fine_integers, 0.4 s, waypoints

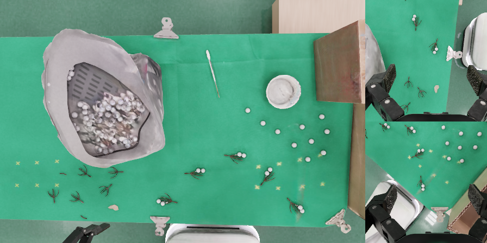R 362 -272 300, 16 46 -87, 60 -75 -29, 99. L 292 308 308, 8 -46 -89, -99 -13 -2, 99. Camera 625 126 889, -10 6 -99, 2 -100 -6
36205,-27193,29962,-25738,-8127,-4237,9920,29235,30832,30828,20931,-18442,5301,9920

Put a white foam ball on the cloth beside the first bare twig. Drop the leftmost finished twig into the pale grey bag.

36213,-27192,29966,-25735,-8124,-4239,9920,28252,27439,28638,19529,-19455,4318,9920
